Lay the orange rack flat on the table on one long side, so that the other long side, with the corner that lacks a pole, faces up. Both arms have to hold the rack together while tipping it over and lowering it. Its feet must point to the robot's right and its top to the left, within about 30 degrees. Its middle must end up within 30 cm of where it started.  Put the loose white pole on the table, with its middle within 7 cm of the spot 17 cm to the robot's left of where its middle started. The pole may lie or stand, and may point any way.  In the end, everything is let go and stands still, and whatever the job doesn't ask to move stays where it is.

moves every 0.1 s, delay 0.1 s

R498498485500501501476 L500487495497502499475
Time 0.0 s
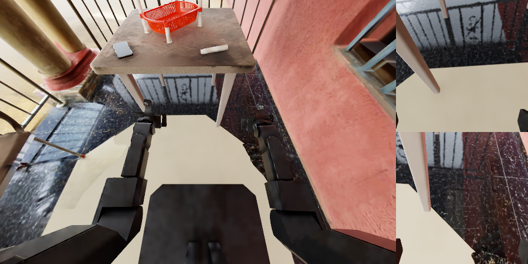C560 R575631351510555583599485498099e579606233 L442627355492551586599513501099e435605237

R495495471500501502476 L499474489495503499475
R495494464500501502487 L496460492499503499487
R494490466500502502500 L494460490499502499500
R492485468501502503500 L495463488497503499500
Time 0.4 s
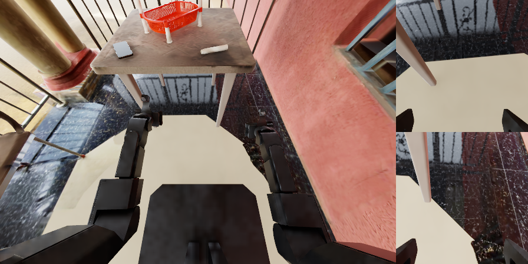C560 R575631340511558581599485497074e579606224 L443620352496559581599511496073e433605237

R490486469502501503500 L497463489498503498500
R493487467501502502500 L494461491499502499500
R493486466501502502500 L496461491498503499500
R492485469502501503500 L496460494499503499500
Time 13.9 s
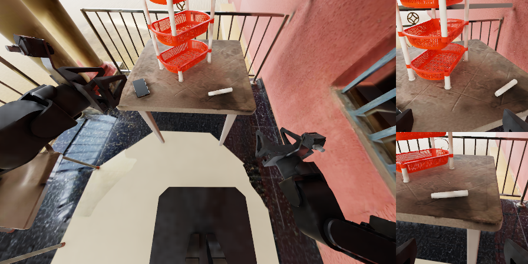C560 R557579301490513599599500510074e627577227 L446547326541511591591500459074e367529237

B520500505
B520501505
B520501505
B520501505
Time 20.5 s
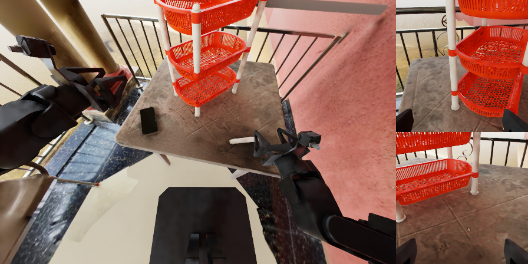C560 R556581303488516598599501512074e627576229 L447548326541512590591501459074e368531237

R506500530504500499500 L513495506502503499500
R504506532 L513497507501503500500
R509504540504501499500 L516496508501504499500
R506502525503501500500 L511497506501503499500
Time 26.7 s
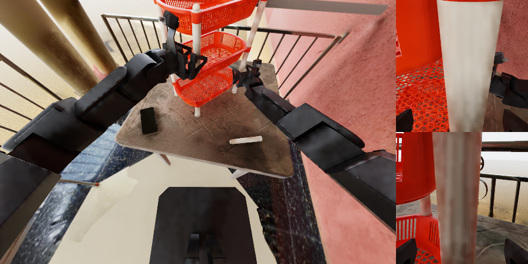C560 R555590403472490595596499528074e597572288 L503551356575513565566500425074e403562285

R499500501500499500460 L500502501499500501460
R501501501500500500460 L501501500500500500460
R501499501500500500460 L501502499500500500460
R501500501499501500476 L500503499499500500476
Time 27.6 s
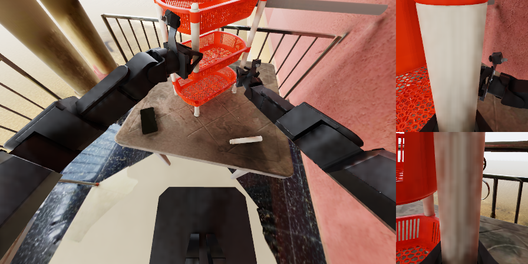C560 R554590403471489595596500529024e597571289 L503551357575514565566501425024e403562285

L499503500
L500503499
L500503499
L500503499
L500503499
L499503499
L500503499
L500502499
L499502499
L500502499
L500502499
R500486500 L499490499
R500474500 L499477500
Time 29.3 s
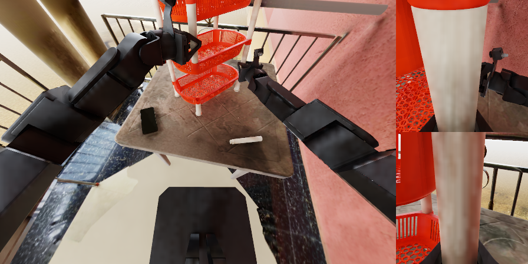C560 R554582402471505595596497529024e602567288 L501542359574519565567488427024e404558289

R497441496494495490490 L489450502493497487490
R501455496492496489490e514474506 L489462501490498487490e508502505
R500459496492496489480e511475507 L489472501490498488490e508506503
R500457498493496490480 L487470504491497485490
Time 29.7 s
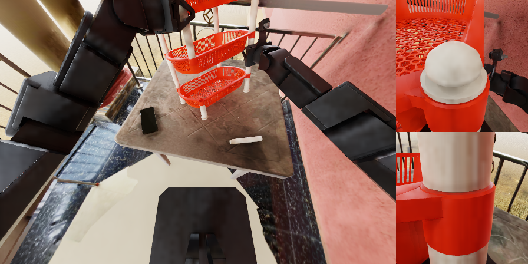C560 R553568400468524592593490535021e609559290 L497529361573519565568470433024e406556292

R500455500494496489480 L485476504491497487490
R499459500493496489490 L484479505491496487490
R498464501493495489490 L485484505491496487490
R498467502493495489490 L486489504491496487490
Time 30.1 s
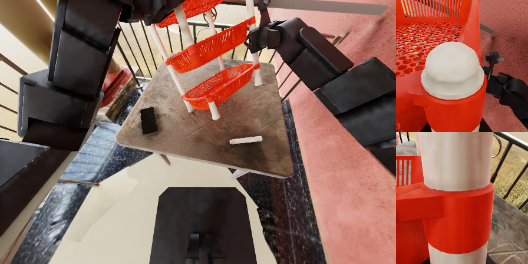C560 R553558399470547583588480543021e610547295 L492521363573516566562444445023e409558292

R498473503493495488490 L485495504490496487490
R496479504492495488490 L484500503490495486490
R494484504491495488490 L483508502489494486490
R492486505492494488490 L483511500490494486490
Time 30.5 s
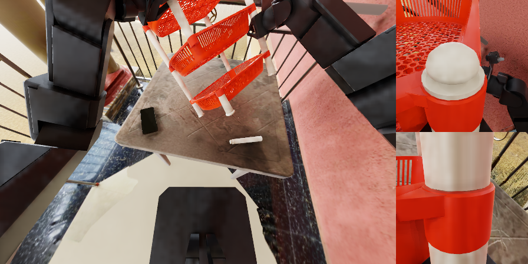C560 R553552398475564573581473552021e609536300 L488520365572514568553427458023e412562292

R493488505492494488490 L485513497491493486490
R493490505492494488490 L486515495491493486490
R492494504492493488490 L488519492491493486490
R491496504493493488490 L489522490491492486490
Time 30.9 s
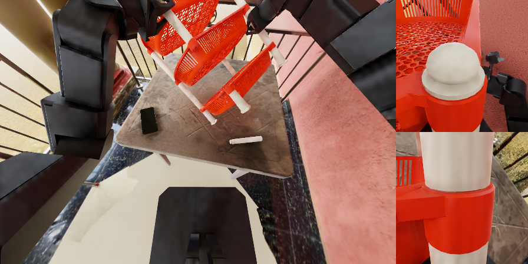C560 R551552399482578560571468562021e603527305 L484527365569512571542413474023e417572287

R492499504493492488490 L491525487492492485490e526539474
R492501503493492488490 L493527485492491485490e530541470
R491503502494491489490 L496529481493491485490
R490504501495491489490 L497528479495491487490
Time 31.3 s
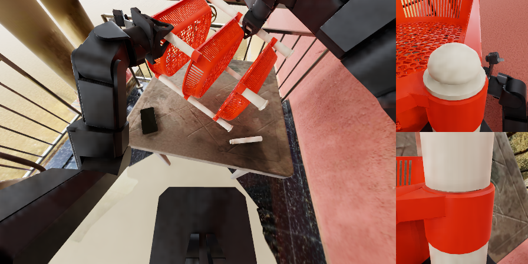C560 R550556399492587548558465574021e595520309 L483539361563509577526404490023e426586278

R491499501497494493490 L497518484497494491490
R491498500498494494490 L498514485498494492490
R491496500499494494490 L499513485498494493490
R490498500498494494490 L500516483498494492490
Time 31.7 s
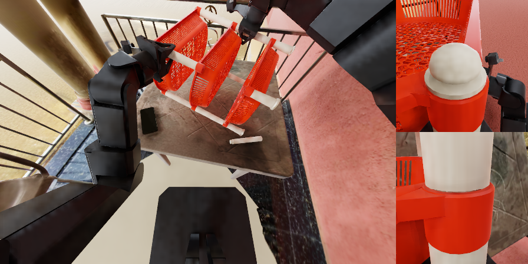C560 R549561398498591542548464580021e590518312 L483548355557507582514401498023e434596268

R490499500499494495490 L498513486498495494490
R490493502500496498490 L498505491500497496490
R492491502501497498490 L498502492501497497490
R490491502501496498490 L498503492501497497490
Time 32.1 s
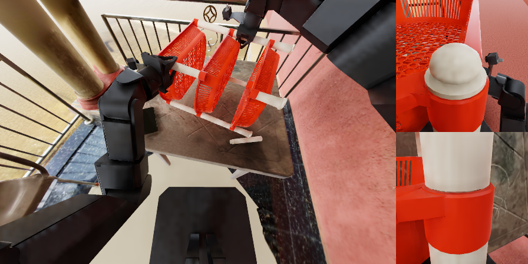C560 R548564397502592538542464584021e587517313 L484554352554506584508400502023e440601260

R491493501501496498490 L499505491500497496490
R491494501500497498490 L498504491500497497490
R490493501500496499490e492489502 L498502492500497497490
R490493501501496499490e492488502 L498503492500497497490
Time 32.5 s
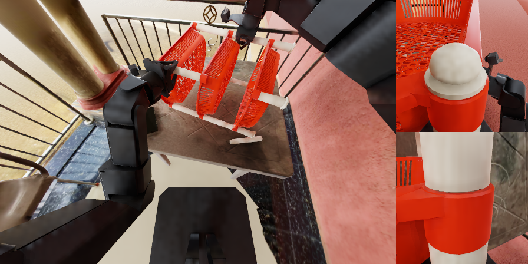C560 R548565397505593537538464585021e586517313 L484557350552506585505400504023e442603256

R491491501501496498490 L498502492501497497490
R491491501501497499490 L498500493501498498490
R491490501 L497498494
R491489501 L497496496
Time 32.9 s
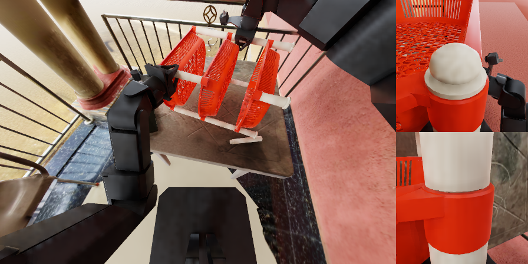C560 R548566397506593537536464586021e584515314 L485559349551505586502400504023e444604253

R491490501 L497496496
R492490501 L497496496
R492490502 L497496496
R492490502 L497496496
R492490501 L497496496
R493489501 L498496497
R495490502 L500496498
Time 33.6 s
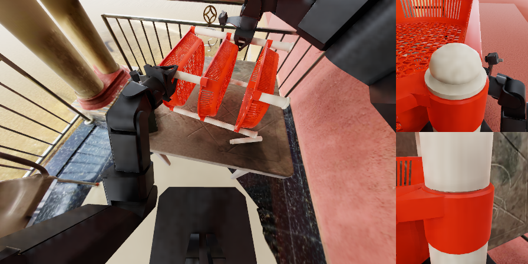C560 R547566397506593537536464586021e584515314 L484559348550505586502400504023e444604253

R496490502 L500496498
R495489502 L500496498
R495489502 L500496498
R495489502 L500496498
R495489502 L500496498
R495490502 L500496499
R496492501
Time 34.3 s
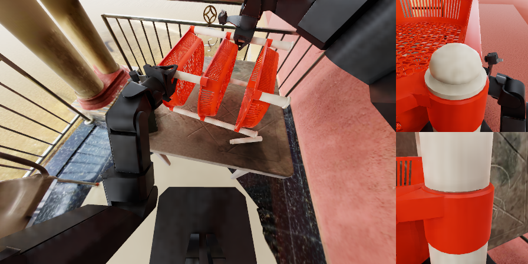C560 R546565397506593537535463586021e584515314 L484558348550504587502400504023e445604252

R498495501
R498495501
R499495501
R498495501
R498495501
R498495501
R498496501
R498495501
R498496501
R498496501
R498496501
R498496501 B505501502
R498496501 B510503504
R499496501 B515504506
R499496500 B518505507
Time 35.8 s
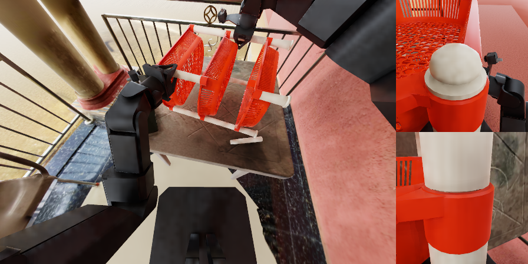C560 R546564397505593538534463586021e583514314 L484558348549503587502400503023e445604252

R499497500 B519506508
R499497500 B519506508
R499497500 B519506508
R499497500 B520506508
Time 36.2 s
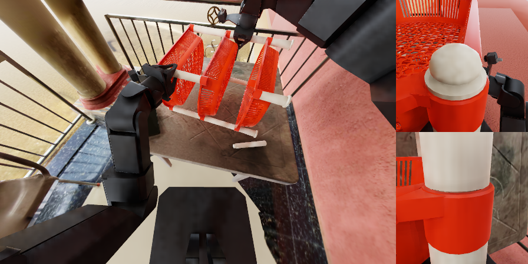C560 R546564397505592538534463586021e584514314 L484558348549503587502400503023e445604252

R498497500 B520506507
R499497500 B520505507
R499497500 B520505507
R500498501 B520505507
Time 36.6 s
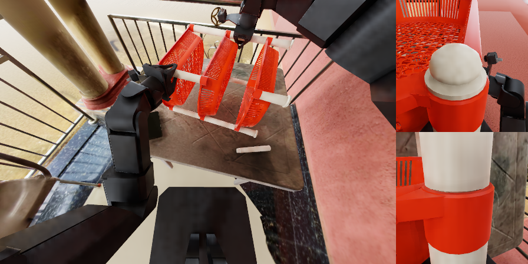C560 R546564397505592538534463586021e583514314 L484558348549503587502400503023e445604252

R500498500 B519506508
R499498500 B519506508
R499498500 B519506508
R500498501 B519506507
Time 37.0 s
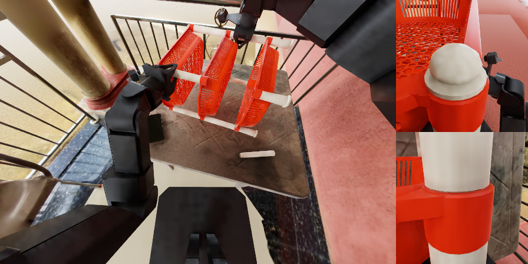C560 R546564397505592538534463586021e584514314 L484558348549503587502400503023e445604252

R500498500 B520506507
R499498500 B520506507
R499498500 B520506507
R500498500 B520505508
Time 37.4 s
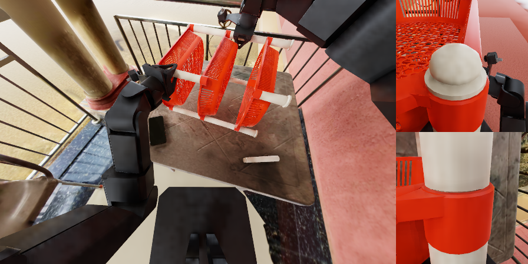C560 R546564397505592538534463586021e584514314 L484558348549503587502400503023e445604252

R500498500 B520505508
R500498500 B520505508
R500498500 B519506507
R500498501 B519506507
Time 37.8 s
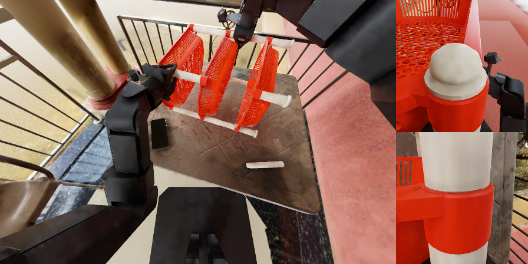C560 R546564397505592538534463586021e584514314 L484558348549503587502400503023e445604252

R500498501 B519506507
B519506508
R499498500 B520505508
R499498500 B520505508
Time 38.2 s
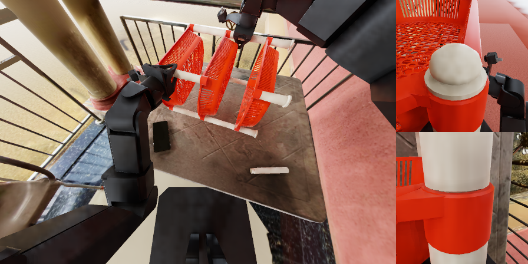C560 R546564397505592538534463586021e584514314 L484557348549503587502400503023e445604252

R499498500 B520505508
B520506507
B520506507
R500498500 B520506507
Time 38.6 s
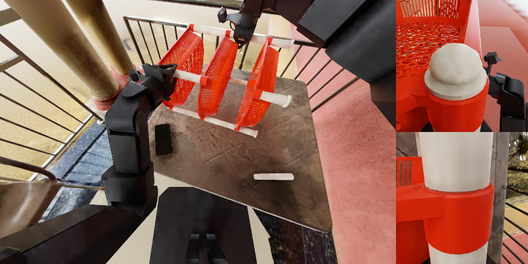C560 R546564397505592538534463586021e584514314 L484557348549503587502400503023e445604252

B520506507
B519506507
B519505508
B515504505
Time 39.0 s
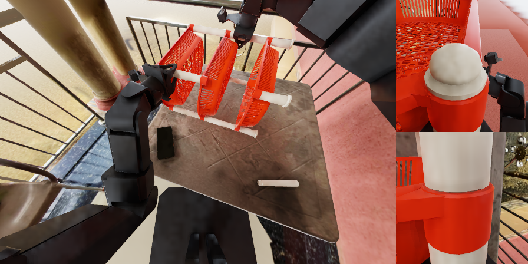C560 R546564397505592538534463586021e584514314 L484557348549503587502400503023e445604252

B510503503
B506502502
hold
hold
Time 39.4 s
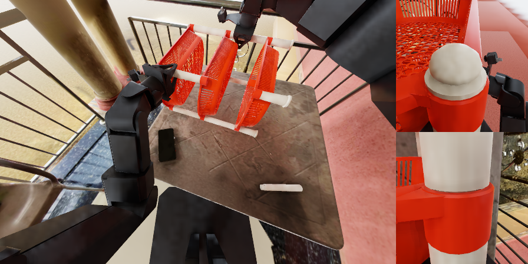C560 R546564397505592538534463586021e584514314 L484557348549503587502400503023e445604252

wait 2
R499509501 L500508501499500500490
R499518501498500501490 L500516501
R501529502497500500490 L500525502496500500490
R501539501495500500490 L500532503492499501490
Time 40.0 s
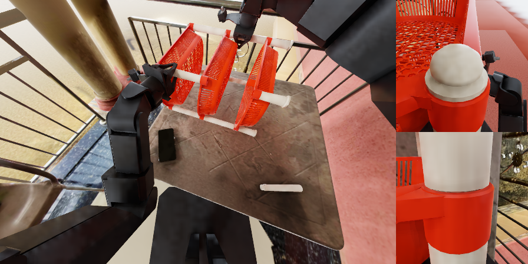C560 R545565398504592538534463586021e583514314 L484558348550501587502400500024e445605251

R502532499496501499490 L500528503493499501490
R503528498497501498490 L501527501494500500490
R502526499 L500527500496500500490
R501529499497500498490 L500529500495500501490
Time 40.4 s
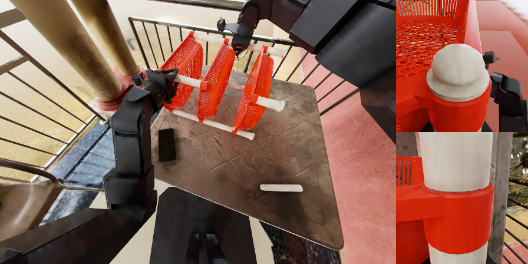C560 R545572398503593536535466587021e581517315 L484563349550504587502400503024e445605249

R502525498497500499490 L500525499495500501490
R502521498 L501522499496500501490
R502519498 L501522499496500500490
R502521497 L501523499496500500490
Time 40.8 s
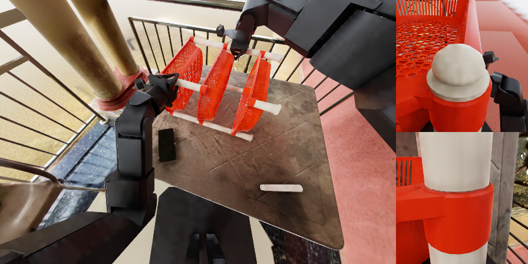C560 R545576398503594535535467588021e579518315 L484567349550504587502400504024e444606247

R502521497 L500524499496500501490e494501490
R502520497 L500523499496500501490e493500490
R501520497 L501523499496500500490
R501518497 L501521498496500500490
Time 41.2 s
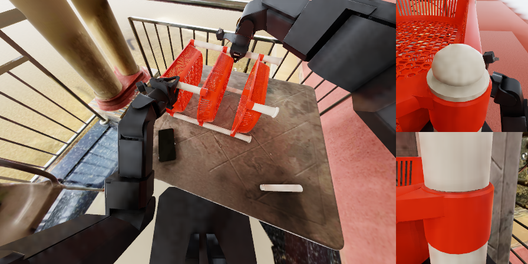C560 R546580398502594535535466587021e579520315 L484570349550504587502400504024e444606245

R501516497498500498490 L501519498495500500490
R501513497 L501516498496500500490
R501512498 L501515499496500500490
R501512497 L501515499496500500490
R501512497 L501515499496500500490
R501512497 L501515498496500500490
R501512497 L501515498496500500490
R501512497 L501515498496500500490
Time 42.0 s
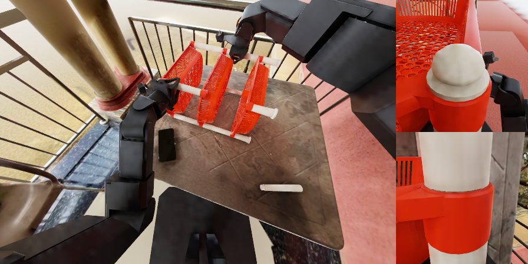C560 R546581398502594535535467587021e579521315 L484571349550505587502400504024e443606244

R501510498 L501514499496500500490
R501510498 L500514499496500500490
R501510498 L501512499497500500490
R501509498 L501512498497500500490
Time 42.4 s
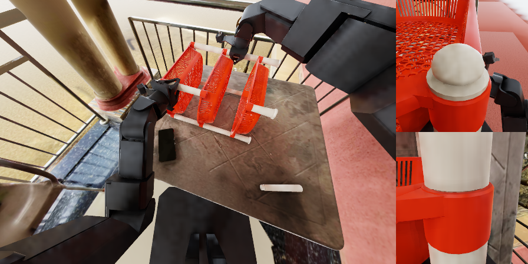C560 R546582398503594534535467588021e578521315 L484572349549505587502400504024e443606244

R501510498 L501512498497500500490
R501509498 L501512498497501500490
R502508497 L501511499497501500490
R502508497 L501510499497500500490
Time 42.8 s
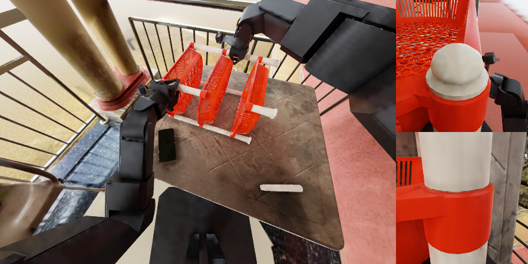C560 R545582398503594534535467588021e578521315 L484572349549505587502400505024e443606244

R502508498 L501510499
R502508498 L502510498497501500490
R501507498 L501510498
R501508497 L501510499
R502508498 L501510499
R501507498 L501510499
R501507497 L501510499
R502507497 L501510499
R501507498 L501509499
R501506498 L501507498
R501505498 L501506499
R500504498 L501505499
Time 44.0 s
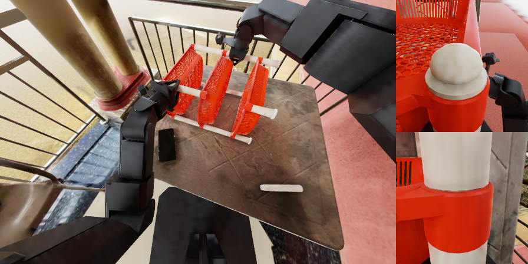C560 R546583398504594534535467588021e578521315 L484573349549506587502400506023e443606243

R501504499 L501505499
R501504499 L501505499
R501503499 L501505499
R500503499 L501505499
R500503499 L501505499
R500503499 L501505499
R500503499 L501504499
R500503499 L501504499
R500503499 L501504499
R500503499 L501504499
R500502499 L501504499
R500502499 L501504499
R501502499499500499540 L501503499499500500533
R500502499499500499540 L501503499499500500533
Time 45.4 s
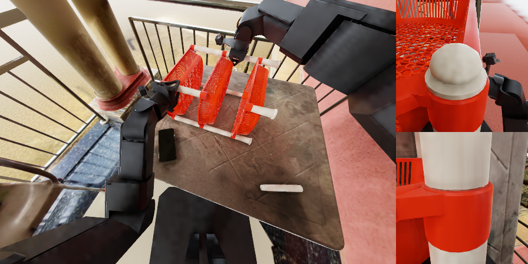C560 R546583398504594534535467588021e578521315 L484574349549506587502400506023e443606243

R499502498499500499533 L501504499499500500529
R497504495498498498514 L500509501497500501510
R495507493498497499500 L500512501496500501505
R495508493498497499500 L499512501497500501500
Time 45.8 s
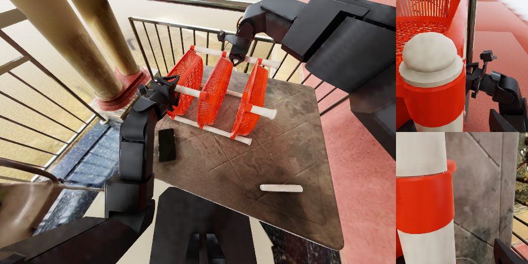C560 R547581400504593536538466586057e578520315 L484572349550504587501400504051e443606243

R495508493498497498500 L499511502497500501500
R499495486497497498500 L500511492496499501500
R503482479497497498500 L501510483496499501500
R501485484499496500500 L501508485
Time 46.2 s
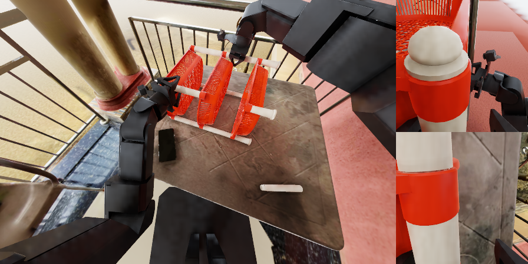C560 R547579398504594534538467587059e579520315 L485573348550506586502400506052e443606242

R500500500500500500500 L500500500500500500500 B500500500
R500500500500500500500 L500500500500500500500
R503500497 L498491506
R506501496 L498490505
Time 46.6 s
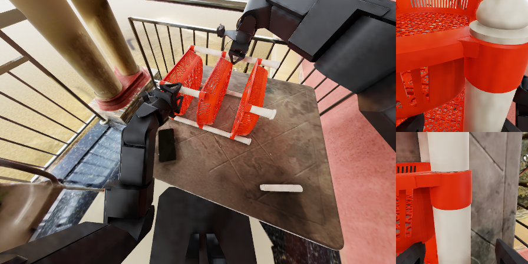C560 R544576396499594535537468587059e583520314 L486578345551510585502401511055e443607239

R506502497 L498490505
R507502497 L498490505
R507503497 L498490505
R508492490 L499486504502499500512
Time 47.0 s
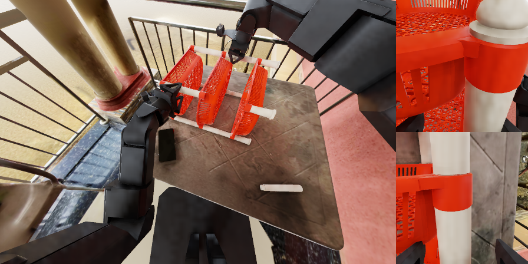C560 R544576396499594535537468587059e584520314 L486578345551510585502401511055e443607240

R510481482 L500482503502499500512
R513475475 L498478501504499500509
R516476471 L496473500506499500500
R513480471 L497470499507499500500
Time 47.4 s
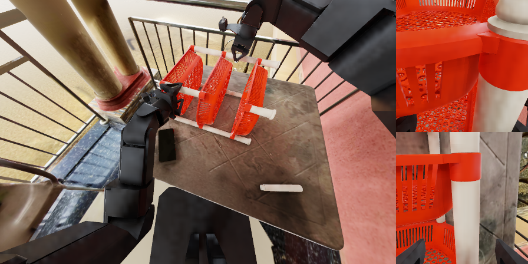C560 R546569390500594534538469587059e591520311 L486579345551514585503401515068e443607240

R512485468500497498500 L496468496507499500500
R513487465499497498500e533486483 L495466494508499500500
R517489462499497498500e535482480 L494464493509499499500
R519495475500498494500 L494467495508499499500
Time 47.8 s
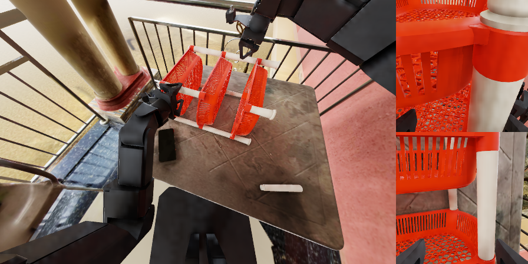C560 R548561378496594534538470587059e603518306 L486578343551515585503401516068e443607240

R514497474499497496500 L490469490508499500500
R514499466497497497500e523485483 L486467486508498500500
R519497460498497497500e530481477 L482466482508498500500
R523498474500499494500 L487467488509498499500
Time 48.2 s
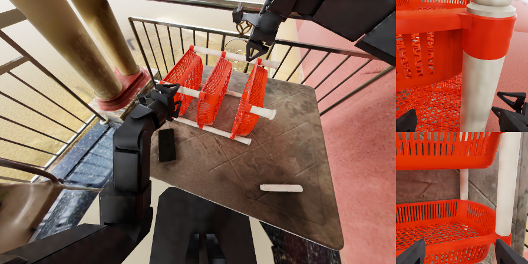C560 R551558368495594533536471589059e611513300 L484576339551516584503402517068e442607238

R516501472498498497500 L484468489509498500500
R514504464496497498500e520486480 L482470487508499500500
R520502458497497497500e526482473 L477469484509498501500
R523501473499499495500 L483471489509498501500
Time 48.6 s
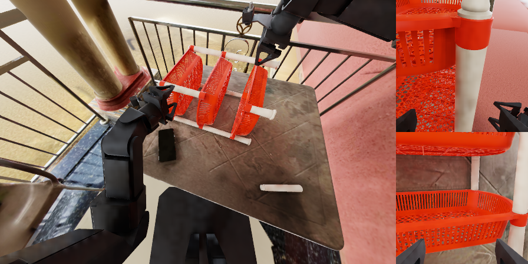C560 R555556358493594532534472590059e619509293 L480574334551515584502401516068e440607234

R516504471498498497500 L483471493508498500500
R515507464496497498500e518489478 L479470494508499500500
R520506457496496498500e523487471 L473469494509498501500
R521504472498499496500 L480472495508498501500
